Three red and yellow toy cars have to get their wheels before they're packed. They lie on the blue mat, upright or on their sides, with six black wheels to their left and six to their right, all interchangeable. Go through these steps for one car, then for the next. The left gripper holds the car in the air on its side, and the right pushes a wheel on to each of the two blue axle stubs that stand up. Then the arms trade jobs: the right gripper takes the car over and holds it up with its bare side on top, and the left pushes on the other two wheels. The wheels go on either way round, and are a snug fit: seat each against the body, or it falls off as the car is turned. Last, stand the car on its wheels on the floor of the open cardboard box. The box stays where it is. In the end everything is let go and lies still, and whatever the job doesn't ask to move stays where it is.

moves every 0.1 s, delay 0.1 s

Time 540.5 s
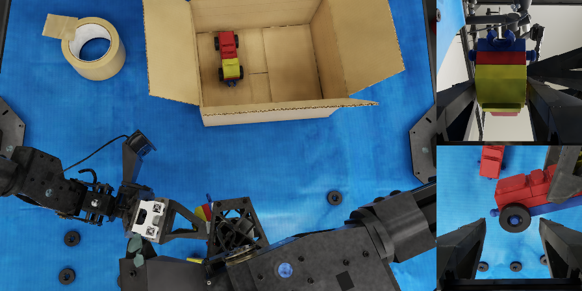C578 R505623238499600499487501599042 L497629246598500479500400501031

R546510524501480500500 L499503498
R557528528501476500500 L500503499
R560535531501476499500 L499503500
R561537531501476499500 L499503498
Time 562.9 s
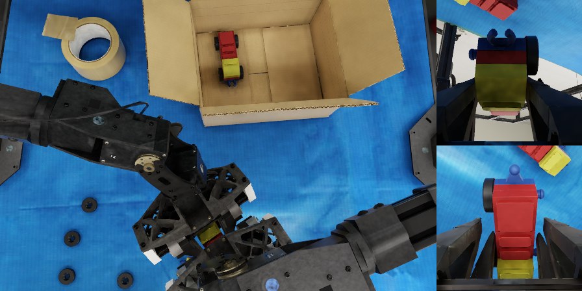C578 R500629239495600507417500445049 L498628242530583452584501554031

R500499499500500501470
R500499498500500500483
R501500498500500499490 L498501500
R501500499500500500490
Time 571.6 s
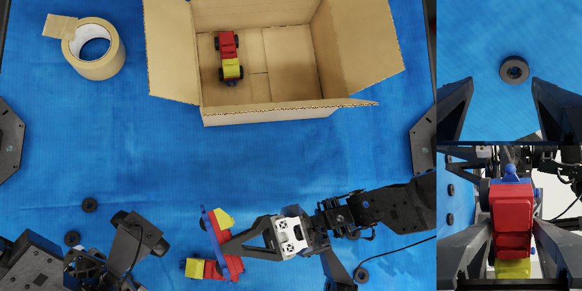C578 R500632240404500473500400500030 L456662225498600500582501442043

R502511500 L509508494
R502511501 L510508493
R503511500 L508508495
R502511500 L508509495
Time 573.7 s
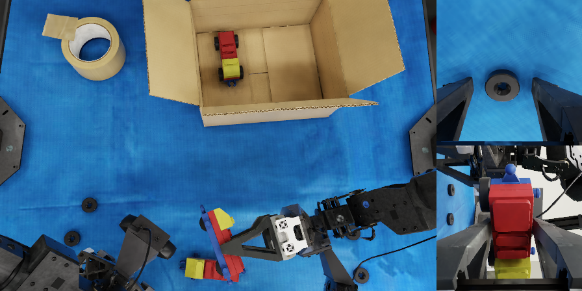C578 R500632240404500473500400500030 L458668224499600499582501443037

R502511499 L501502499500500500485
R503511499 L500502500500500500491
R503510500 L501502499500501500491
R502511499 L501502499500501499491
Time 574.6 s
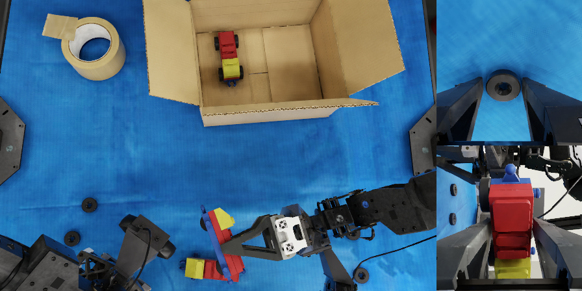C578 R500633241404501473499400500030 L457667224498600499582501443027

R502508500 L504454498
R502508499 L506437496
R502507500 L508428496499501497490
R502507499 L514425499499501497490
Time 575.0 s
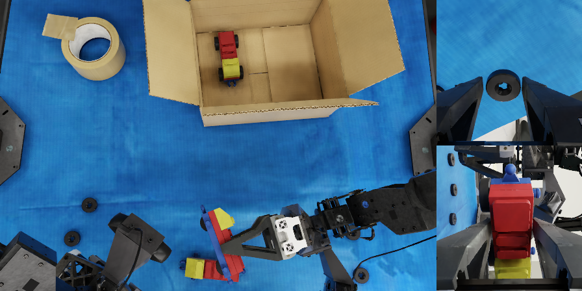C578 R500633241404501473499400500030 L457652224498600500582502442027

R501507500 L521427502
R502508500 L538434507
R501506501 L551441513
R501506500 L563456518
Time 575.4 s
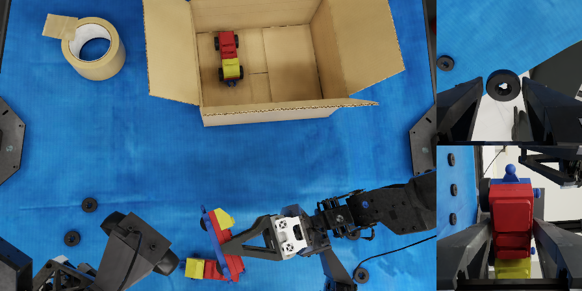C578 R501633241404501473499400500030 L464627224499600499581500441027

R502507499 L568469519
R502508500 L568483517500499498490
R502507500 L563492514
R502506499 L552503511
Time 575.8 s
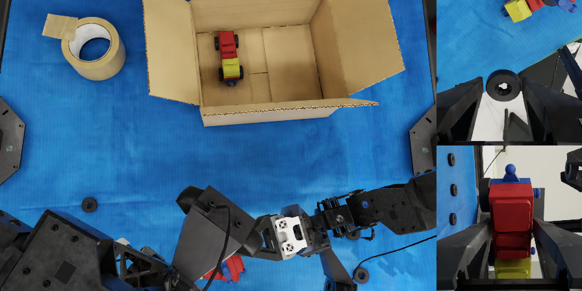C578 R501633241404501473499400500030 L485617230499600499581500441027

R502506499 L543510508
R502508500 L531509504
R502507501 L522508503
R502508500 L514503501
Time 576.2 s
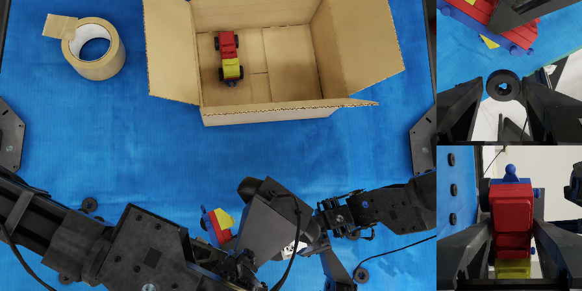C578 R501633241404501473499400500030 L498619232499600499581500441027

R501506500 L509500502
R501507500 L507498503
R501507501 L506498502
R501505500 L506498503
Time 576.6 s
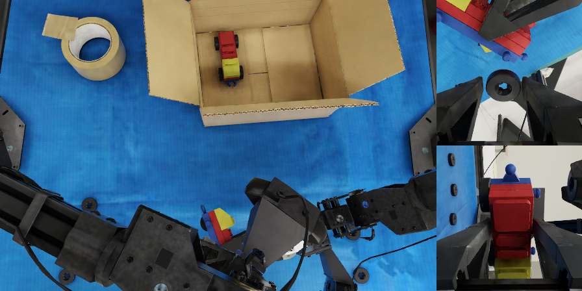C578 R501633241404501473499400500031 L499620232499600499581500441027

R502507499 L506498503
R501507500 L506500503
R501506500 L506499503
R501507500 L506499503
R502507500 L506500502
R502508500 L507499502
R501504500 L506500502
R501504500 L506499503
R502504499 L506499503
R501504501 L506499503
R501504499 L506500503
R501503500 L506498502
R501504500 L506499502
R501503500 L506499502
R501505500 L506499503
R501504500 L506499503
R501503500 L506499503
R502504499 L506499503
R502504499 L506499503
R501503499 L506499503
R501503500 L507500505500500496490
R501503500 L508503507501499496490
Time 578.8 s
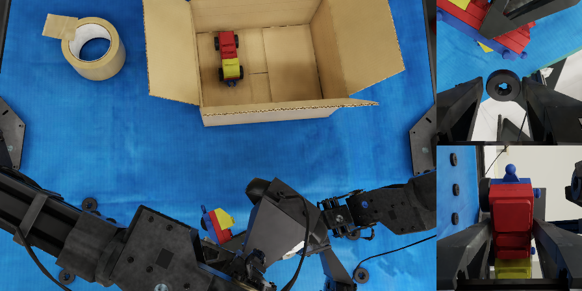C578 R501634241404501473499400500031 L499620232499600499581500441027

R501503500 L508503508501499495490
R501505500 L508500508501499495490
R501504500 L508499507501500495490
R501503500 L506495506500500496490
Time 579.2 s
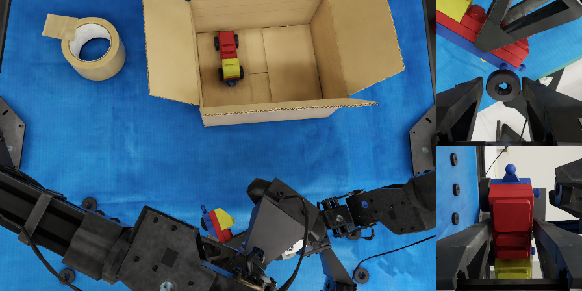C578 R501634241404501473499400500031 L501624233501600500581499441027

R501503501 L506496506500499496490
R501503500 L506497505500500496490
L505496504500500496490
R501503500 L504496505500500496490
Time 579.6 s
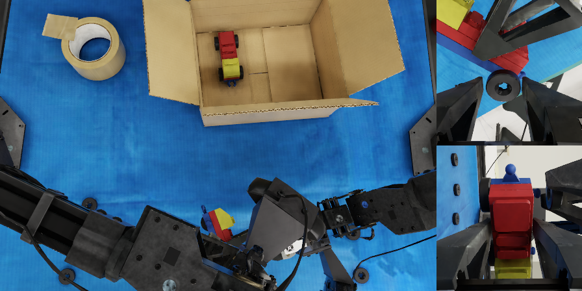C578 R501634241404501473499400500031 L501626233502600501581499441027

R501502499 L504496504499500496490
R501502501 L505496504499500496490
R501503500 L504498504
R501502500 L505499504
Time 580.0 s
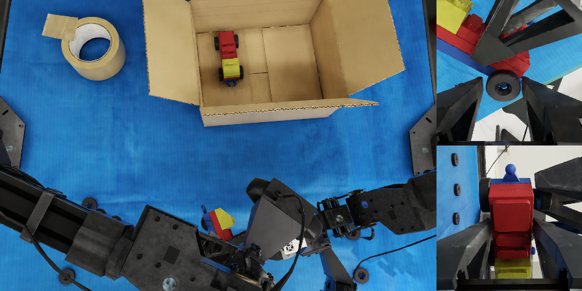C578 R501634241404502473499400500031 L501628234502600501581499441027

L504499504
L504500503
L505499504
L505500504
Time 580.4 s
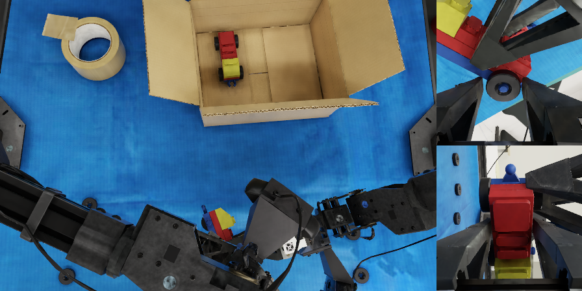C578 R501634241404502473498400499031 L501630234503600501581498441027

L504502503
L500500500500500500490
L500500500
L501500500
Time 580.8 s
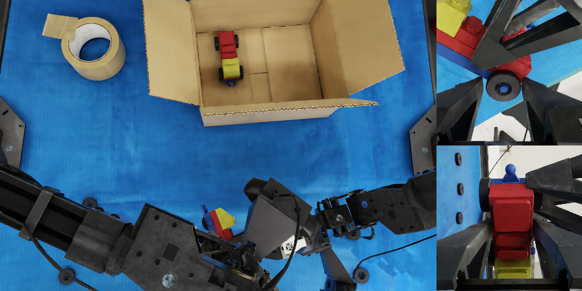C578 R501635241404502473498400499031 L501631234503600500581497441027

L502499500
L502499501
R500498499 L503499500
R499498499 L504501500501499498490
L505502500
L504506500
R500498499 L503508501
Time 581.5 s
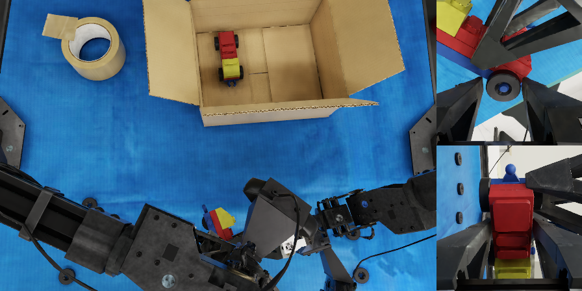C578 R501635241404502473498400499031 L501631234504600501581497441026

R500498500 L502509501
R499497501 L502511502
R499497500 L502513501
R499496500 L503514501
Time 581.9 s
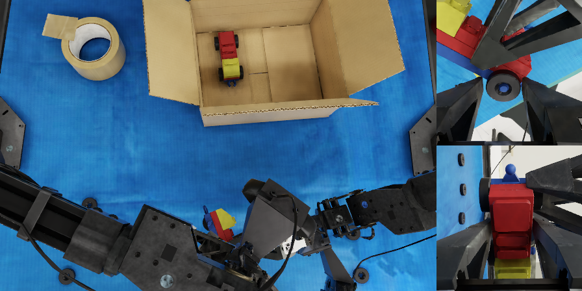C578 R501636240404503472497400499031 L502632233505600500581496441026

R498494501 L500500500500500500490
R498493500 L500500500
R498492501 L500502499
R498494500
R498494501
R498494501 L500501500500500500517
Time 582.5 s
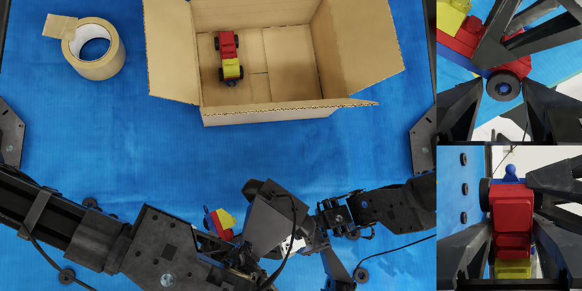C578 R501637241404504472496400499031 L502633233505600500581496442026

R498494501 L500502500500500500517
R498493501 L501502499500500500512
R497493503 L503501501
R497493503 L502502501
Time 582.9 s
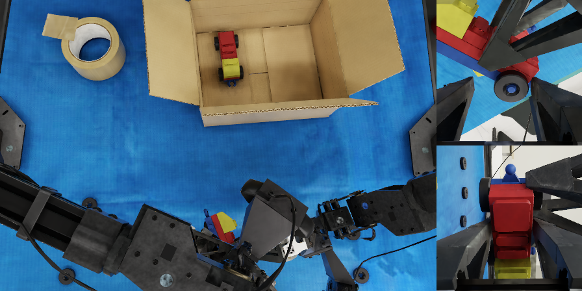C578 R502637239404504471497400499031 L501633233504600500581496442042

R497495503 L502503500
R497494503 L502502500
R497494503 L502493499
R497495503 L503484501
R498495504 L496470502500504499500
R499499502 L489461505500507498500
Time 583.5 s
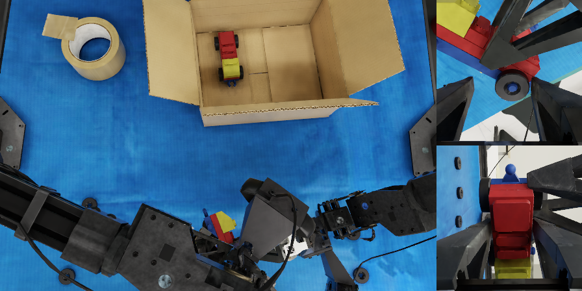C578 R501635240404501472499400500031 L500630234503600500581498441042

R500502502 L467478514500514498500
R501502500 L448496520500521498500
R501503497 L438515524500523498500
R501503498 L434523525500524499500
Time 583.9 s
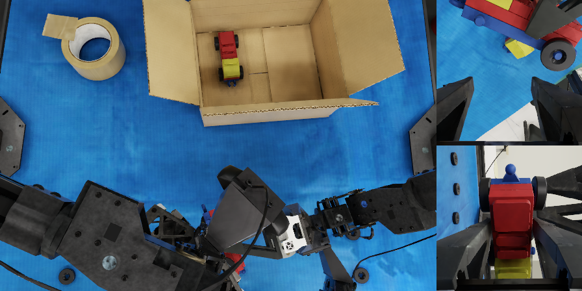C578 R501634241404501473499400500031 L487627239501600501568500427042

R500502499 L433526525500524499500
R501504499 L432528525499524500500
R501503499 L432531526500524501500
R501502498 L434533526500524501500
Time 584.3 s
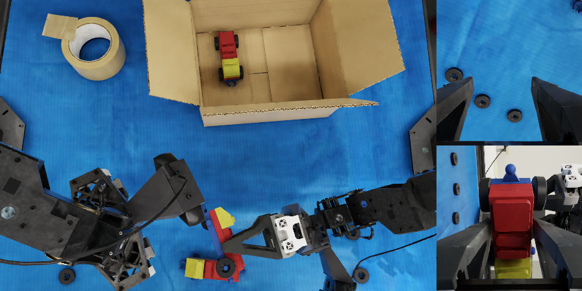C578 R501634241404501473499400500031 L461636249500600500544500410042

R500502500 L445542522500523501500
R500502499 L455551517500522501500
R501502498 L472551510500516501500
R500502499 L483547506500512500500
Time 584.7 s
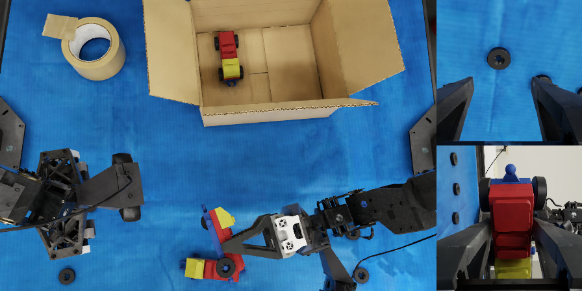C578 R501634241404501473499400500031 L442651257499600500517500402042

R501503498 L493537503500507500500
R501502499 L497528501500504500500
R501502499 L499517500
R501503499 L500511500
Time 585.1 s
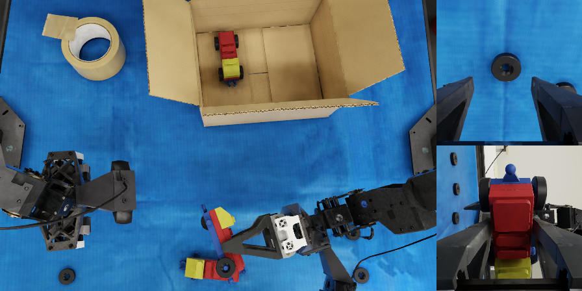C578 R501634241404501473499400500031 L438661258500600499510499400042

R501502499 L500507500
R501504498 L500506500
R501503499 L501505500
R501503499 L501506501
R501504498 L501505500
R501504499 L500506500
R501504498 L500506500
R500503498 L501506501
R501503499 L500505500
R501502499 L501505500
R501503499 L501505501
R501504498 L500505500
R501503498 L501505500
R500502498 L500505500
R501502499 L501505499
R501502498 L500505500
R501502499 L501505500
R500502499 L500506500
R501502498 L500505500
R501503498 L501505500
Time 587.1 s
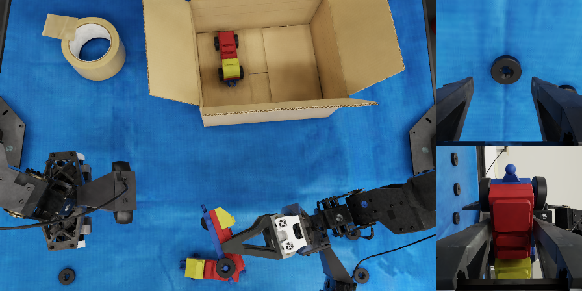C578 R501634241404501473499400500031 L438662258500600499510499400042

L501505500
R501502499 L501505499
R501502500 L500505500
R501502500 L500508500
R500502500 L499511500501501502500
L499513499
R501503500 L499512499
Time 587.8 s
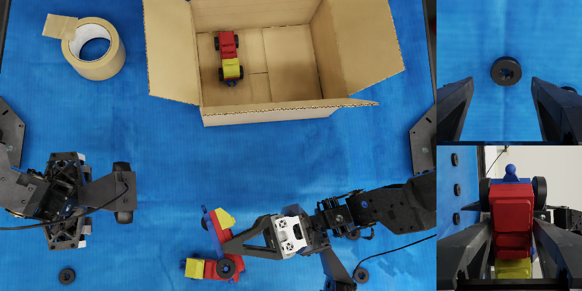C578 R501634241404501473499400500031 L438663258500600499510499400042

R501502499 L499512500
R500503500 L499512500
R501503499 L501511499
L500512499
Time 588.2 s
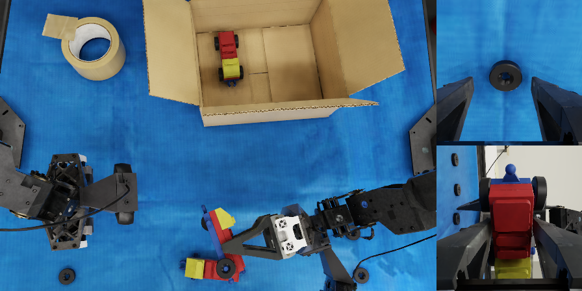C578 R501634241404501473499400500031 L438665258499600499509500400042

R500502500 L500512500
R501503499 L498511500
R501503500 L499510500
R500502500 L499510500
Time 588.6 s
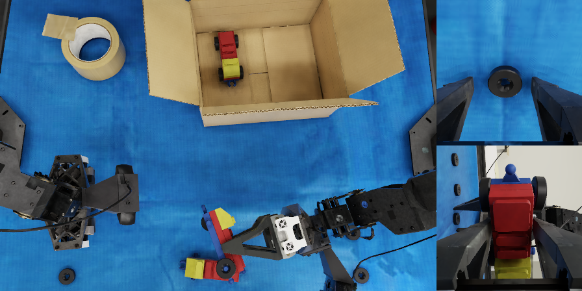C578 R501634241404501473499400500031 L438667258499600499509500400042

L500511500
R501502499 L500500500500500500500
R500502500 L500500500
R501502500
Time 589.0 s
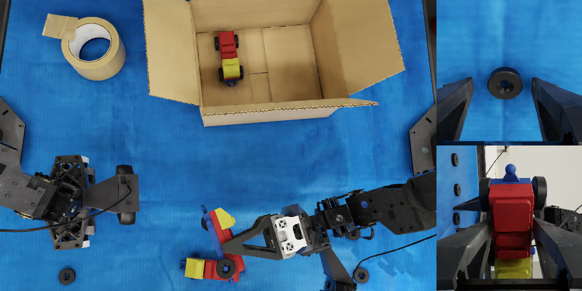C578 R501634241404501473499400500031 L438668258499600499509500400042

R501502499 L500503500
L500503500
L500503500500501500475
L500503500500501500475
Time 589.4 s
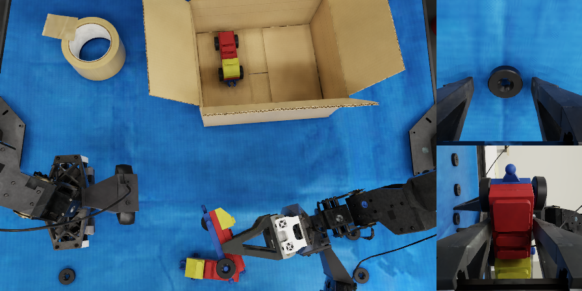C578 R501634241404501473499400500031 L438668258499600499509499400037

L501502500500500500485
L501503500500500500491
L502502500500501500491
L501503499500501500491
L502503500
L501503500
L502494500
L503486499
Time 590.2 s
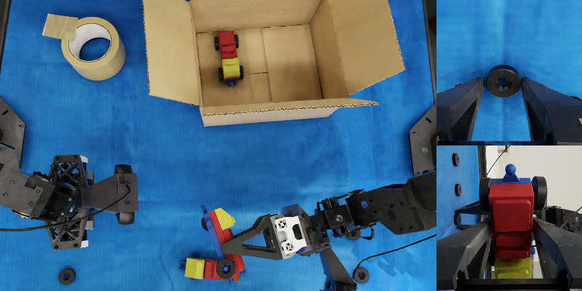C578 R501635241404501473498400500031 L437667258499600499509499400027

L510466498
L520449495
L535440494500501498490
L549437493
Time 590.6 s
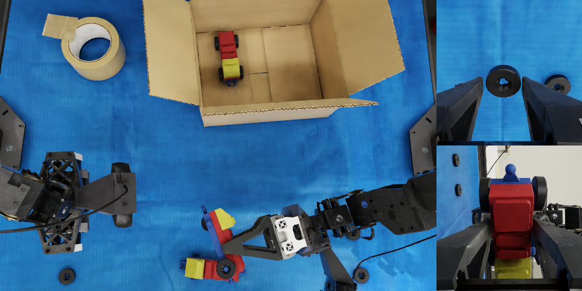C578 R501635240404502472498400500031 L440655257498600499508500400027

L561441492500500497490
L568450492
L573455491501500498490
L574458491501500498490
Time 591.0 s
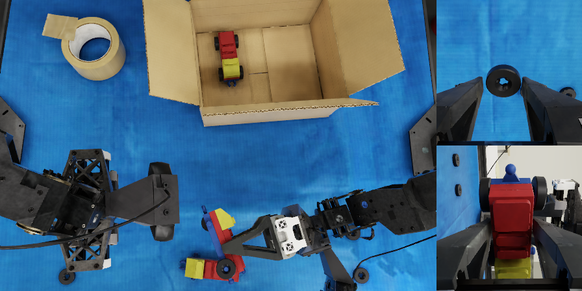C578 R501635240404502472498400500031 L459634253500600499508499400027

L571462491501500497490
L568467492
L560483494
L553499496
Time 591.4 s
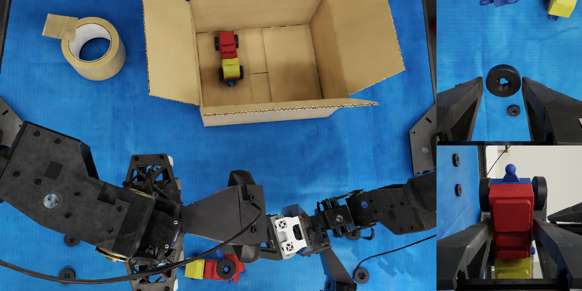C578 R501635240404502472498400500031 L482621249501600500507500400026

L539507499501500497490
L528508500
L518504502
L511502500
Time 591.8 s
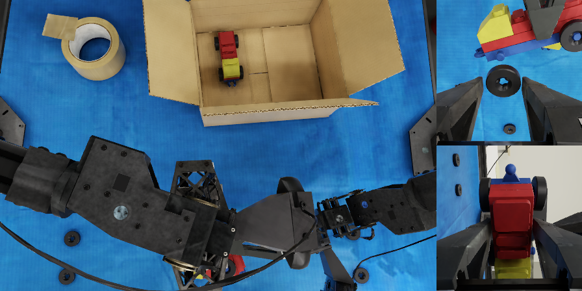C578 R501635240404502472498400500031 L492623248502600500508500400026

L509499501
L508499501
L508499503
L508499503
L508499502
L508498502
L507499501
L508499502
L508499501
L508499503
L508499503
L508499503
L507500502
L508500503
L508499503
